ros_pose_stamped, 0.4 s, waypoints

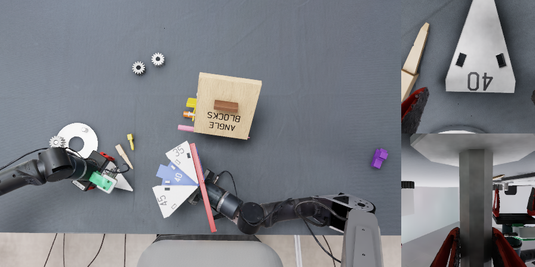R 266 68 79, 50 80 -33, -85 53 0, 24. L 277 315 42, -10 -14 -98, -83 56 0, 94. Camera 279 0 995, 11 1 -99, -2 -100 -1
right_pose: {position: {x: 0.2659, y: 0.0677, z: 0.0795}, orientation: {x: -0.395, y: 0.712, z: 0.281, w: 0.508}}
right_gripper: {position: 0.0239}
left_pose: {position: {x: 0.2770, y: 0.3146, z: 0.0417}, orientation: {x: 0.469, y: -0.879, z: 0.040, w: 0.077}}
left_gripper: {position: 0.0941}

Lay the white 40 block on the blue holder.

right_pose: {position: {x: 0.2655, y: 0.0663, z: 0.0775}, orientation: {x: -0.394, y: 0.716, z: 0.278, w: 0.505}}
right_gripper: {position: 0.0000}
left_pose: {position: {x: 0.2759, y: 0.3123, z: 0.0176}, orientation: {x: 0.470, y: -0.879, z: 0.040, w: 0.076}}
left_gripper: {position: 0.0944}
